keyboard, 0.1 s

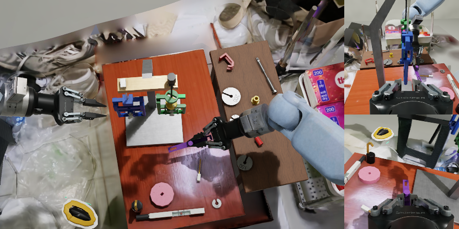R 52 1269 311, -79 61 -12, -29 -19 94, 12. L -175 1112 357, 86 50 4, 5 -1 -100, 24. Camera 1352, 0 95 30, 100 0 0

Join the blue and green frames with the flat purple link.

R> a4 r8 s1 i3 q1 l2 x12 L> d2 f1 s1 x1
